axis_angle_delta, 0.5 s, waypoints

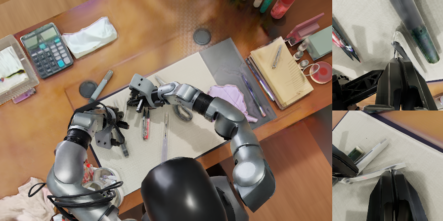R 345 31 11, 31 74 -59, 67 -61 -42, 0. L 319 72 24, 13 -38 -92, 63 75 -22, 0. Camera 107 15 944, 18 -8 -98, -42 -91 0

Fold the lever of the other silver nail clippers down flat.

right position: 0.9 2.7 0.0; rotation: -0.60 -0.50 0.63 0.9
left position: -0.6 0.8 -1.0; rotation: 0.69 0.68 -0.24 2.5
